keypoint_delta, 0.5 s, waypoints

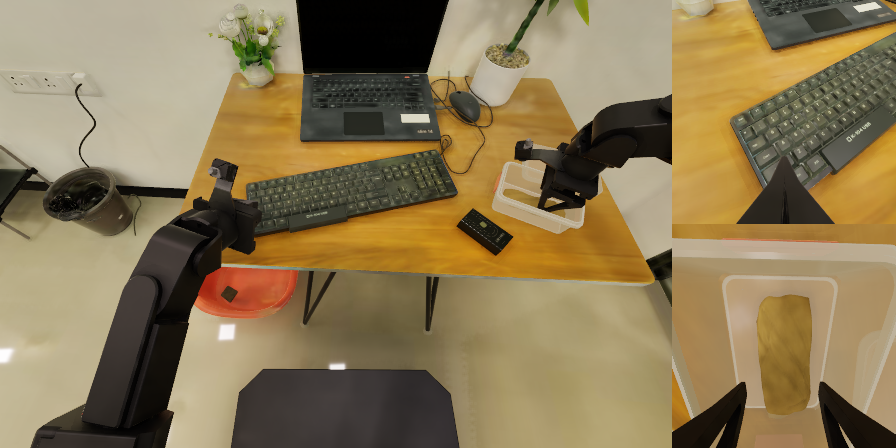R 414 478 345, -1 100 2, 43 -2 90, 56. L -146 441 296, 29 55 78, 94 1 -35, 0. Base. Camera 519, 0 86 51, 100 0 0

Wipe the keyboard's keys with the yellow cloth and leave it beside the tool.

R502515505499500502500499502 L500500500500500500500500500 B500500500
